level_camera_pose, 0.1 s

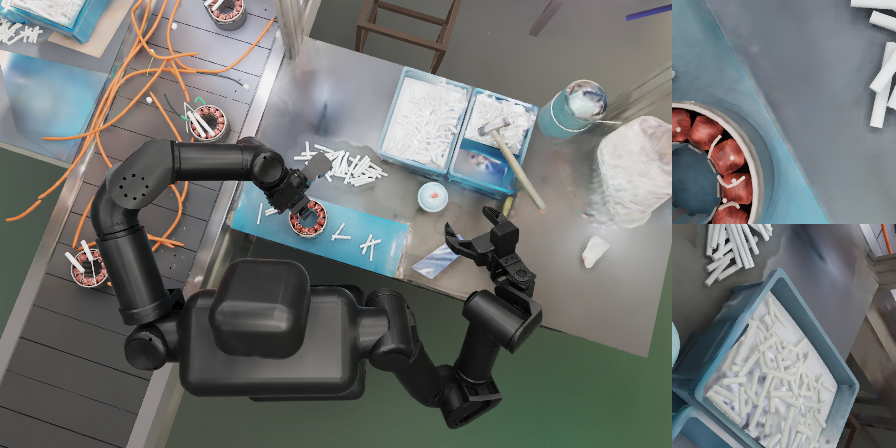R 312 1041 168, -33 58 75, 92 1 40, 94. L -107 1173 212, 0 100 1, 70 1 -72, 56. Camera 1268, 0 99 14, 100 0 0
R578760292467558575592501540094 L473793303500600501570501428056

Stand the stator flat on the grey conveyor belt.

L473793303500600500569500428056
